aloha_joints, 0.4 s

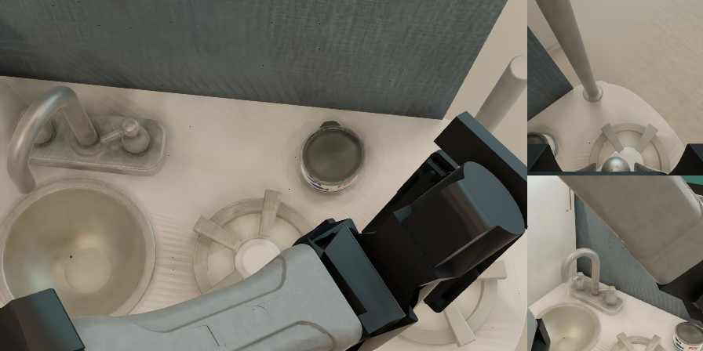R joints -55 81 36 -2 -9 -8, 203 -254 94, 51 -45 -73, -68 -73 -2, 39. Camera 13 -119 823, 32 2 -95, 7 -100 0
[-0.956, 1.415, 0.623, -0.041, -0.154, -0.142, 0.52]

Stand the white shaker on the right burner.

[-1.014, 1.461, 0.605, 0.042, -0.181, -0.181, 0.00]
